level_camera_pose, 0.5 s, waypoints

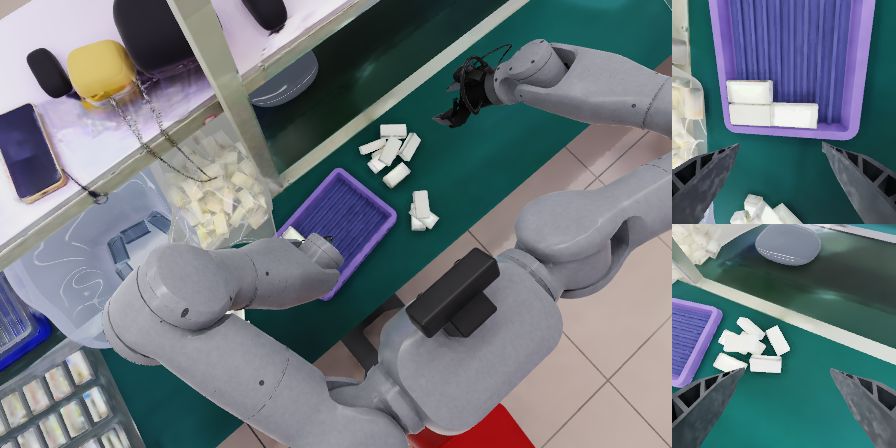R 252 898 504, -48 84 24, 46 1 89, 82. L -83 988 130, -17 98 13, 74 21 -64, 81. Camera 1089, 0 97 23, 100 0 0
R563724376452584524546501589082 L479747283483598513574521436081

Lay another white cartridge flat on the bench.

L456750266479597508526513404082
